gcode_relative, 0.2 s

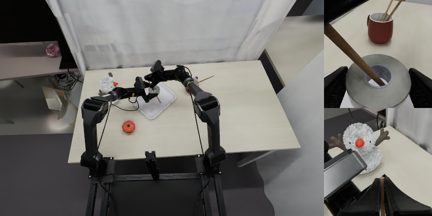R 467 34 221, 30 85 -43, 91 -39 -14, 4. L 440 0 131, 31 -89 -33, -94 -33 2, 74. Camera -187 -41 1041, 48 -1 -88, -4 -100 -1

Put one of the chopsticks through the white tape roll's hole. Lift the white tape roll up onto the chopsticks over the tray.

T1 G91 G1 X-0.9 Y-0.2 Z-3.1 A-0.4 B0.3 C0.1 S0.0
T2 G91 G1 X0.0 Y0.0 Z0.0 A0.0 B0.0 C0.0 S32.6
